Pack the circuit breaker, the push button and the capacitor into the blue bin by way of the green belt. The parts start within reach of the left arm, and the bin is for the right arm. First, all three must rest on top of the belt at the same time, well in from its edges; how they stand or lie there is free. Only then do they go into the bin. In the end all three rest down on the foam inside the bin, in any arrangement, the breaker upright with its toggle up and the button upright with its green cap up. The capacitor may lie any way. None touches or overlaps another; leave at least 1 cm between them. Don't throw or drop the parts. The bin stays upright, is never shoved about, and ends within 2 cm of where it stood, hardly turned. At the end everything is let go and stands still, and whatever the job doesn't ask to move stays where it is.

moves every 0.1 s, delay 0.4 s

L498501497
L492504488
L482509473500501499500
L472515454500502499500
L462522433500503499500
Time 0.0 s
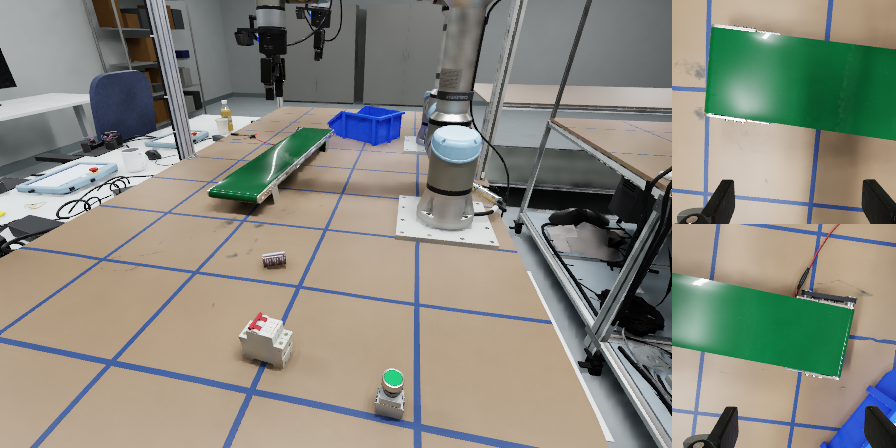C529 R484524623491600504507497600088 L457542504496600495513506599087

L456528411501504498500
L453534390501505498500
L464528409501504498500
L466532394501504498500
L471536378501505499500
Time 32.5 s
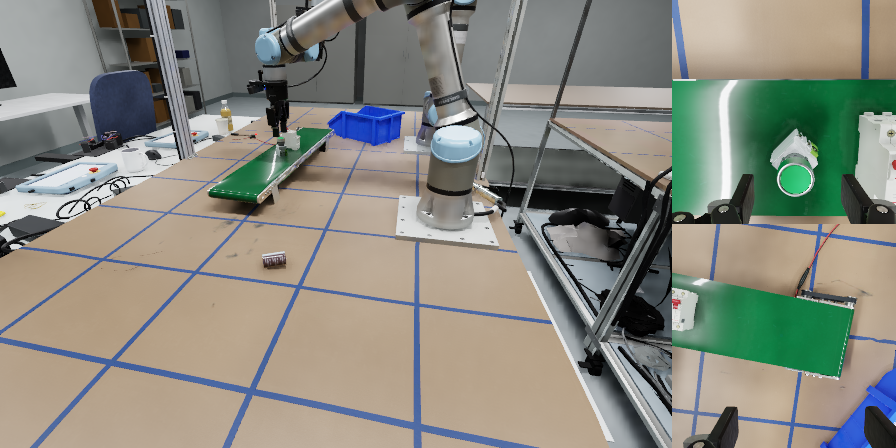C529 R484524623491600504507497600088 L452578552500600500527500596064

L499496500
L500497500
L500498500
hold
hold
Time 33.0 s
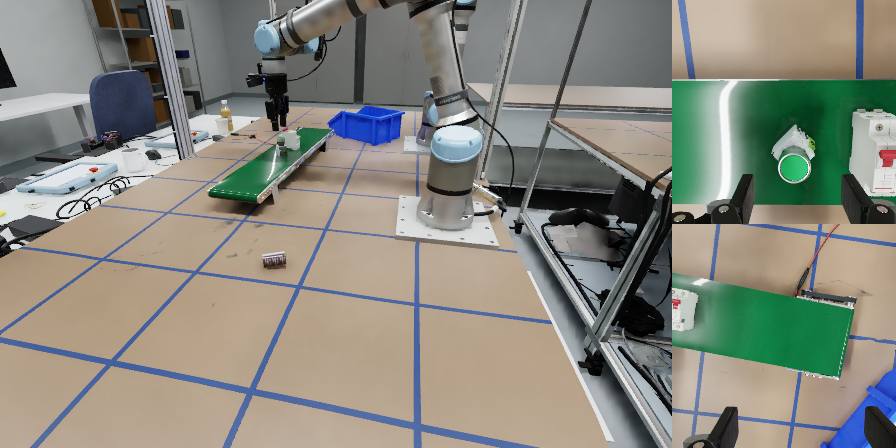C529 R484524623491600504507497600088 L452573552500600500527500596064

hold
hold
hold
L497501494
L488505478500498500500
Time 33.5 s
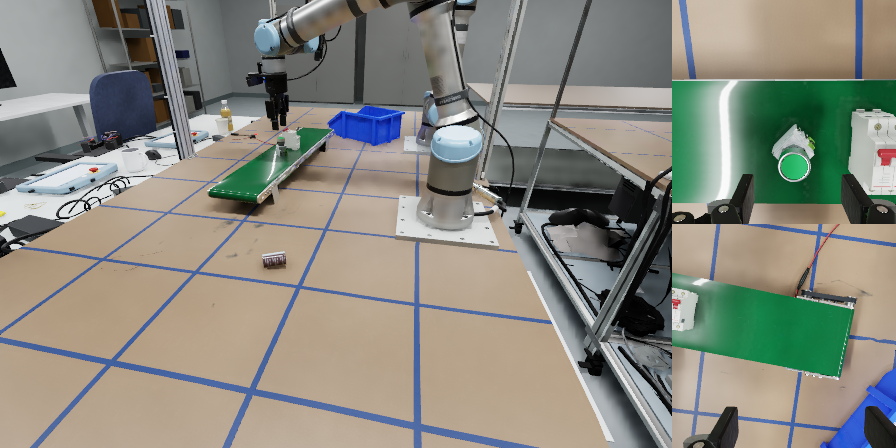C529 R484524623491600504507497600088 L452573552500600500527500596064

L477510453500496500500
L466517422500493500500
L458523390500490500500
L466520406500492500500
L466524383500490500500
L471527361500488500500
L478523384500490500500
L485527361500488499500
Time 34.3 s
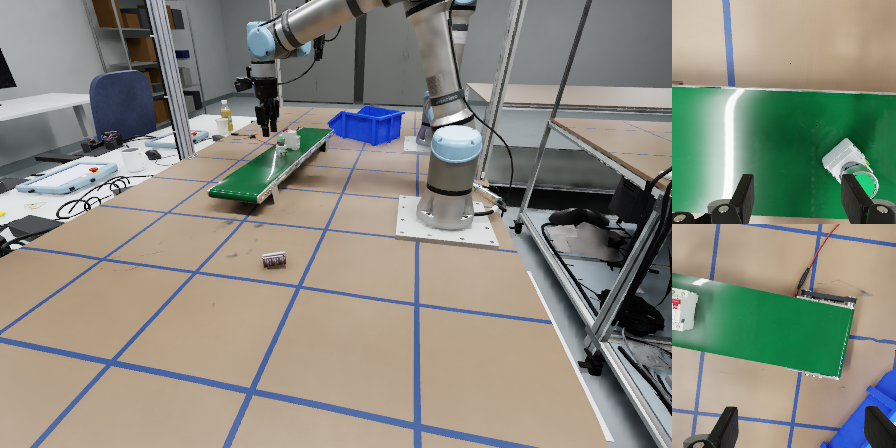C529 R484524623491600504507497600088 L444576536500600500522500598064

L492520397500491499500
L501524372500488499500
L512528352500486500500
L514524377500488500500
L527527362500487500500
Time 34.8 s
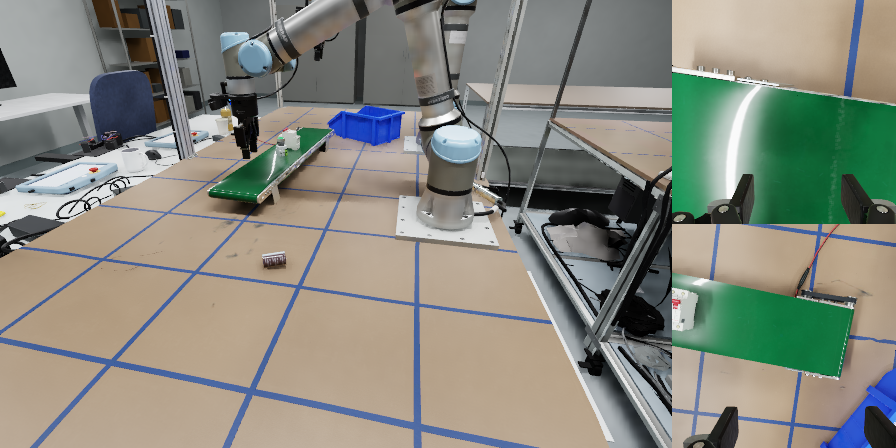C529 R484524623491600504507497600088 L435583499500600500511500599064

L524520400500490500500
L536523387500489500500
L548524380500487500500
L541520404500490500500
L551521401500489500500
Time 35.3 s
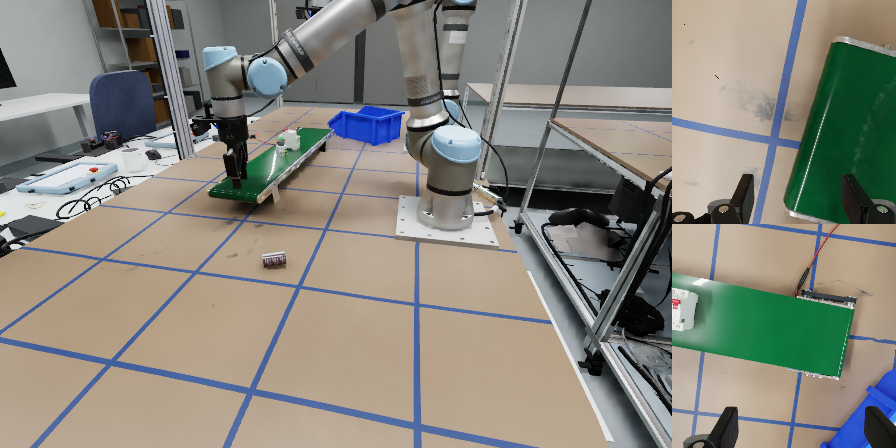C529 R484524623491600504507497600088 L437590460500600500498500600064

L556521407500489500500
L559520412500489500500
L556518424500490500500
L546514443500492500500
L531510464500495500500
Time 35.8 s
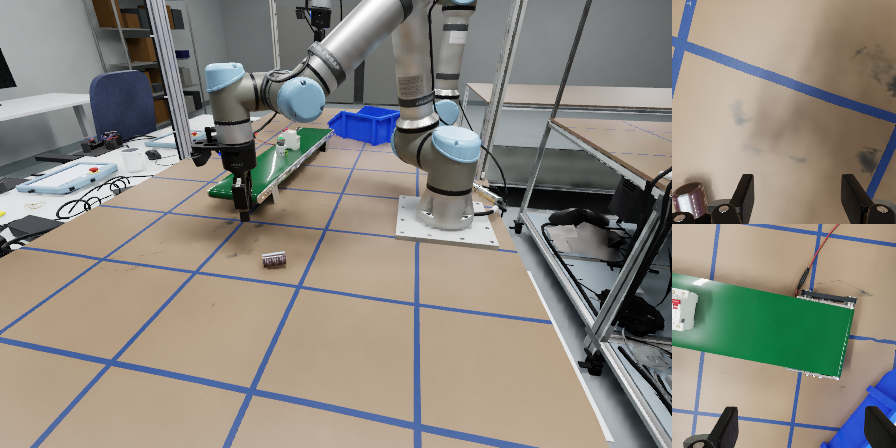C529 R484524623491600504507497600088 L448596428500600500487500599064

L519506479500497500500
L510504490
L505502496
L503502498
L502501500
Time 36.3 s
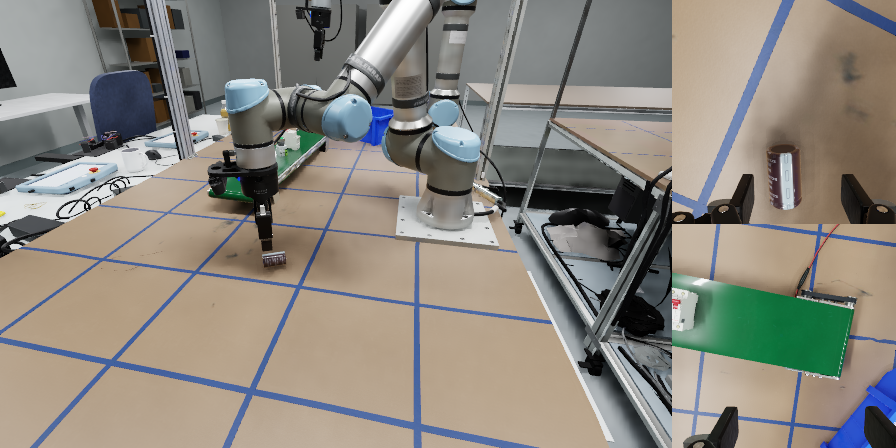C529 R484524623491600504507497600088 L463600407500600500478500598064

hold
hold
hold
hold
hold
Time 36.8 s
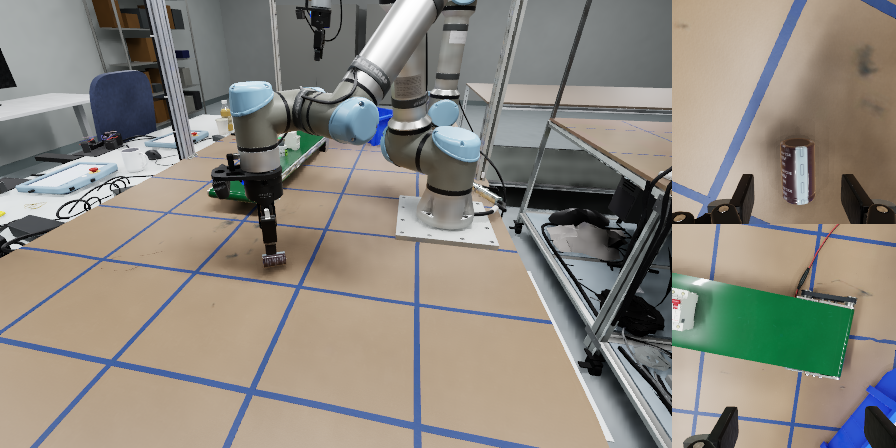C529 R484524623491600504507497600088 L465601405500600500477500597064

L500506500500499500493
L501512501500498500493
L502518501500497500493
L503522502500496500490
L503524502500496500500
L503525502500496500500
L503523502500496499500
L502520502500497499500
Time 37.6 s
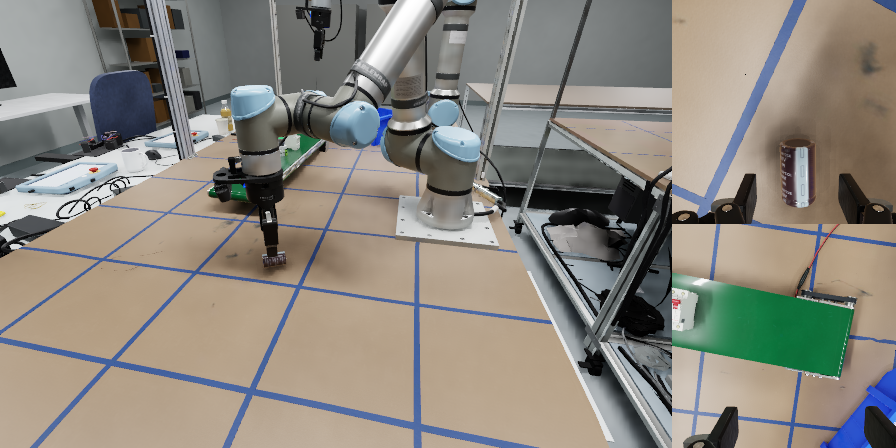C529 R484524623491600504507497600088 L465603405500600500476500597058

L502516501
L501511501500499500460
L501507501500499500460
L500504500500500500460
L500503500
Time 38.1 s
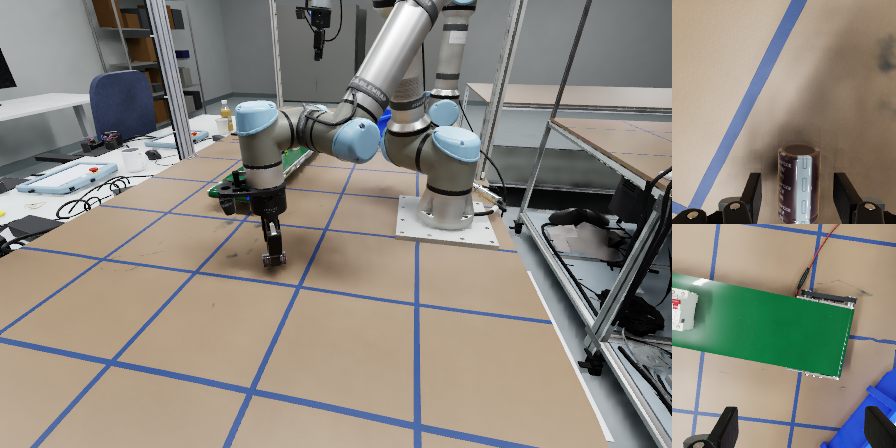C529 R484524623491600504507497600088 L466610406500600499472501596054

L500502500501500500460
L500501500501500500468
L500495500501500500469
L500489501500500500469
L500483501
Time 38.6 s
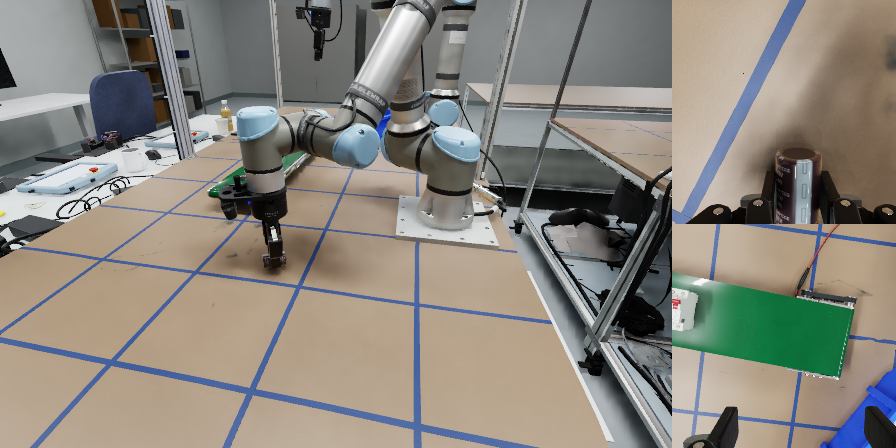C529 R484524623491600504507497600088 L466612406500600499471501596031

L499478500
L499475499
L499474499
L500479499
L500478499
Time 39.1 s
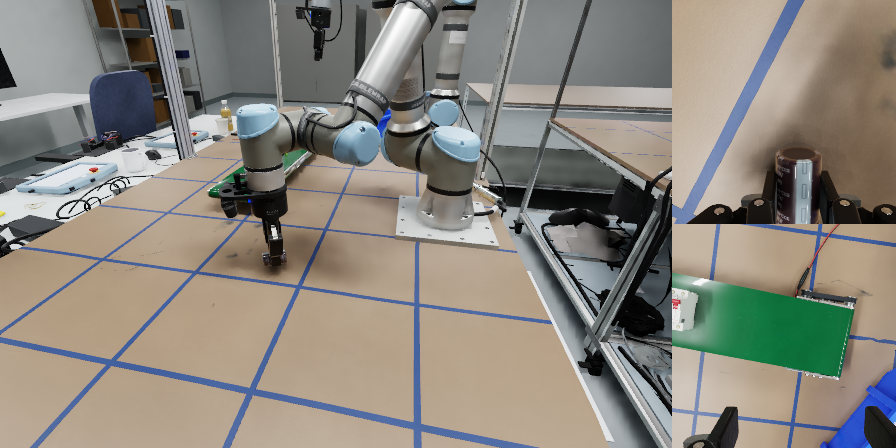C529 R484524623491600504507497600088 L466610406500600500471500596031

L500478499
L499477499
L499475499
L499474499
L499474499
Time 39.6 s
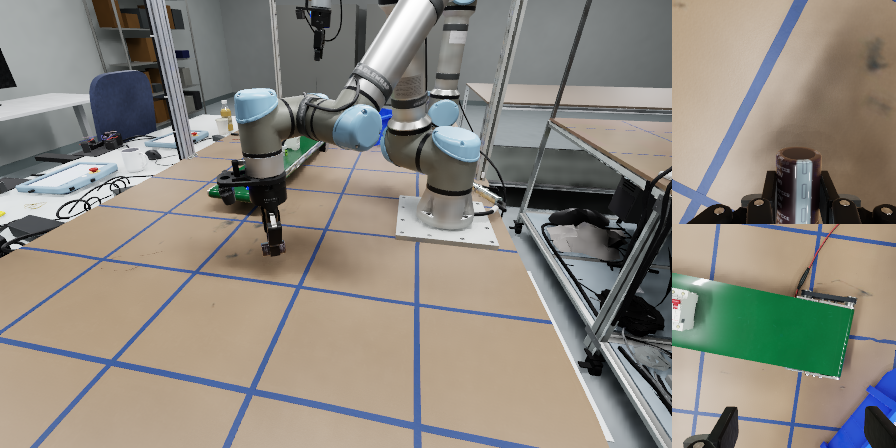C529 R484524623491600504507497600088 L466604406500600500471500596031

L500478499
L500484499
L500490499
L500494499
L499496499
